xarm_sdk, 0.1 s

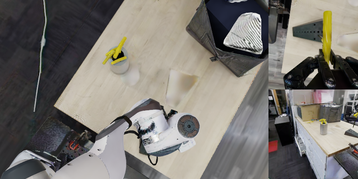R 415 -227 263, 0 12 -99, 97 22 3, 19. Camera 280 -167 1435, 17 11 -98, 52 -86 -1
arm.set_servo_cartesian([414.9, -227.2, 263.1, 178.2, -6.4, 103.1])
arm.set_gripper_position(181)

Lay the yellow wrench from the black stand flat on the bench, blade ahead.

arm.set_servo_cartesian([434.2, -276.4, 254.8, 171.9, -4.7, 102.4])
arm.set_gripper_position(2)
